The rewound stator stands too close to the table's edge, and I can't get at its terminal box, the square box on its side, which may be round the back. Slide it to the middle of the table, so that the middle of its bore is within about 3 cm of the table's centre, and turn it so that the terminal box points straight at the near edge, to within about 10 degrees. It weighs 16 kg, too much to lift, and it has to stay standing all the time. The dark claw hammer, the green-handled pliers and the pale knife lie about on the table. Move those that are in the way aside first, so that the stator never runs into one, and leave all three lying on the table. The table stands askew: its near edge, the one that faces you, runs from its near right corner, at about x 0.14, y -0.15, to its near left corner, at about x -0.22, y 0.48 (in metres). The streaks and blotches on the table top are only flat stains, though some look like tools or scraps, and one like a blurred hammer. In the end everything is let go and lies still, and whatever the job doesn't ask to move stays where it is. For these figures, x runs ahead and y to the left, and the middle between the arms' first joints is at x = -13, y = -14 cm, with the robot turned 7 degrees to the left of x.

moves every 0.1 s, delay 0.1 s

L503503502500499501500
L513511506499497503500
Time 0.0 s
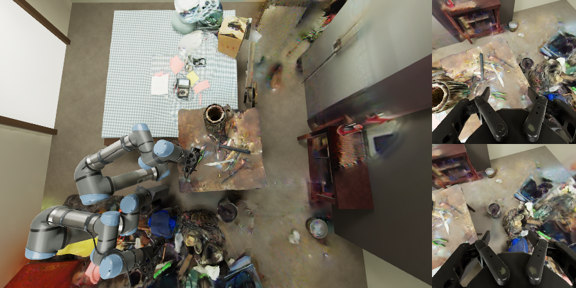C581 R429741137545587481464498407087 L471744254544588481466497406088

L527525512498495507500
L539540517498492510500
L548555519498489513500
L553569518499487515500
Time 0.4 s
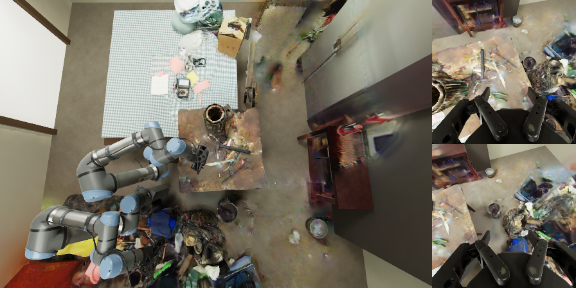C581 R429741137545587481464498407087 L482754259537591483473493404088

L554583515500486516500
L551594510501486517500
L545601506503486516500
L537603501504486515500
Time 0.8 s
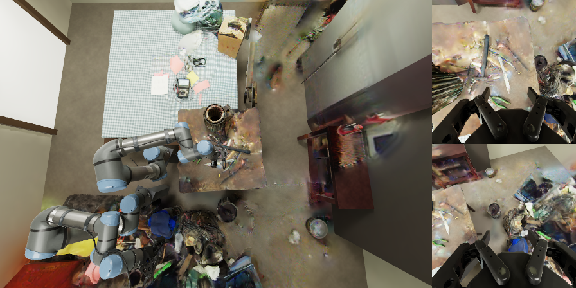C581 R429741137545587481464498407087 L501785264520597488493490401088

L528601498505487513500
L518593495505488512500
L511581494505490510500
L505562494504493507500
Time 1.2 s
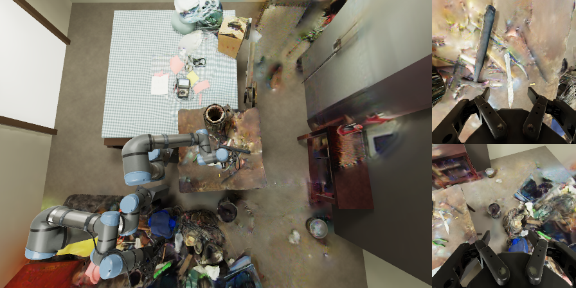C581 R429741137545587481464498407087 L511820264505600497510496401088

L502539496502496504500
L500517498
L500504499
hold
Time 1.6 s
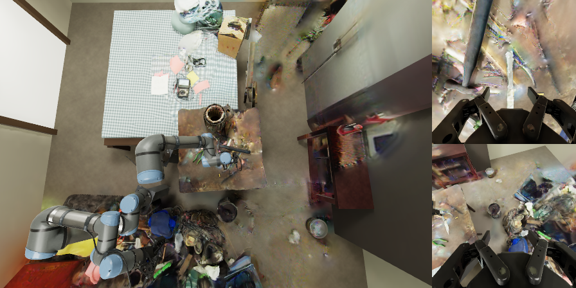C581 R429741137545587481464498407087 L512834262500600500515499401088

hold
hold
L499507499501499500474
L499513498501499500474
L499517498500499500474
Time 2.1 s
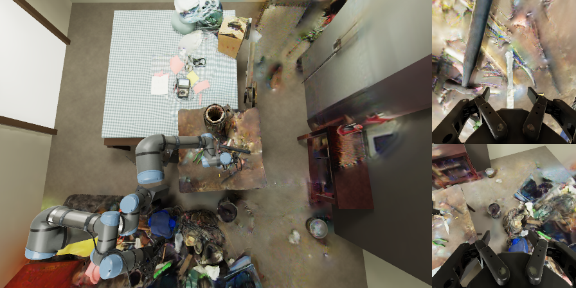C581 R429741137545587481464498407087 L512835262500600500516500401079

L499516498500499500491
L499516498
L499517499500498500500
L499516499
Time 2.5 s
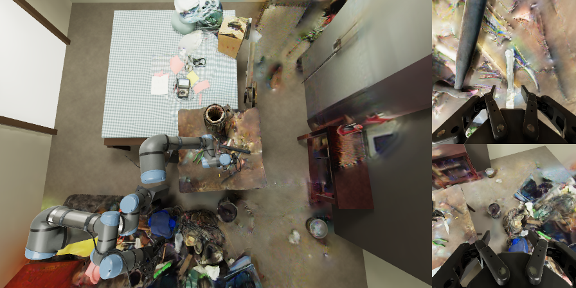C581 R429741137545587481464498407087 L511841262500600500517500402062

L499512499
L499506500500500500460
L499502500500500500460
L500500500500500500460
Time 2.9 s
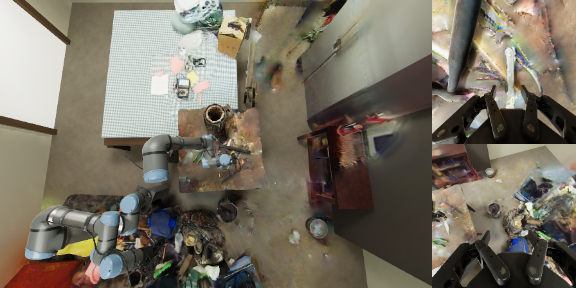C581 R429741137545587481464498407087 L511844261500600500518500402053

L500500500500500500460
L500500500500500500472
L500500500500500500480
L500500500500500500483
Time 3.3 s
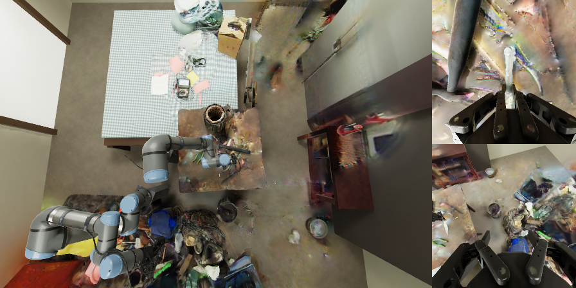C581 R429741137545587481464498407087 L511844261500600500518500402018

L500500500500500500483
L500500500500500500483
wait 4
L500494500
L500488500
L501482500
L501482500
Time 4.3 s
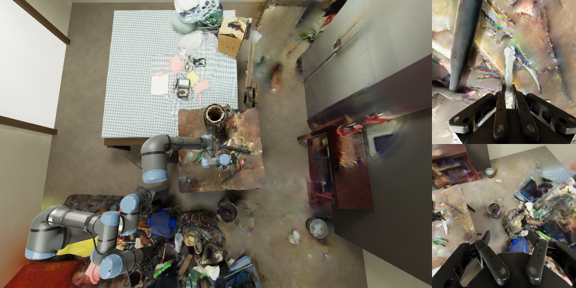C581 R429741137545587481464498407087 L511842261500600500518500402018

L501482500
L501482500
L501482500
L501483500
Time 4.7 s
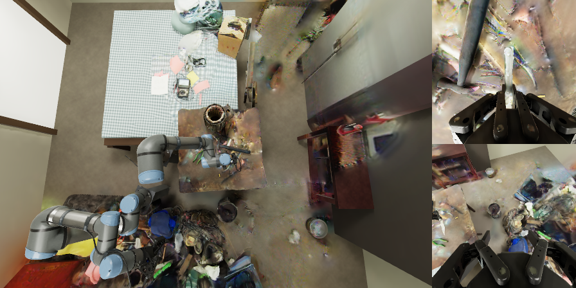C581 R429741137545587481464498407087 L511836261500600500518500402018

L500489500
L501495500
hold
hold
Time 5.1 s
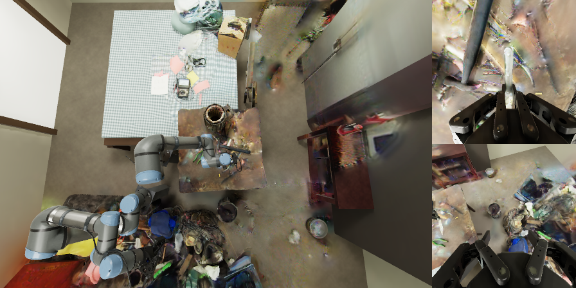C581 R429741137545587481464498407087 L511833261500600500518500402018

hold
L509500490
L530501465500503500490
L552506432500506501490
L561512406500508501490
L552516402500507500490
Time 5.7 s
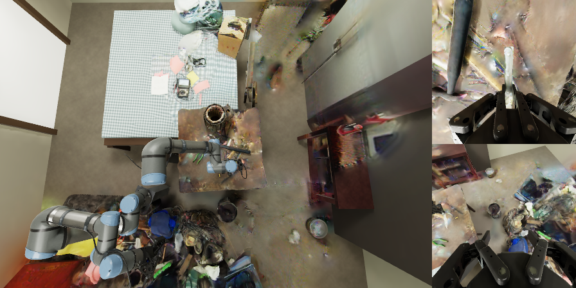C581 R429741137545587481464498407087 L523834245500600500514500401018

L533513425500505500490
L513507464
L502503491
hold
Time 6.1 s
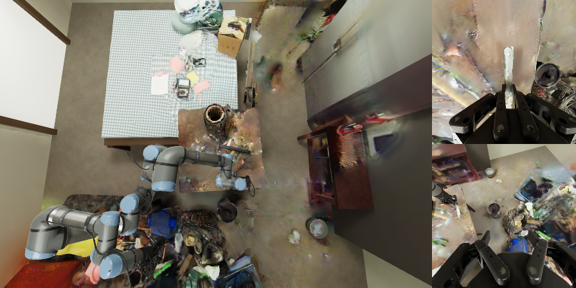C581 R429741137545587481464498407087 L535837222500600500508500400018

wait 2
L500506500
L500512500
L500517500
L500517500
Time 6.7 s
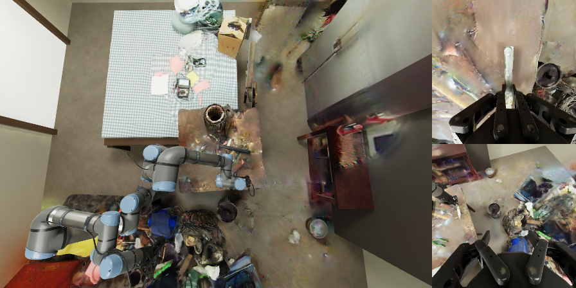C581 R429741137545587481464498407087 L535840222500600500508500400018

L500513500
L499508500500500500527
L499503500500500500527
L499501500500500500527
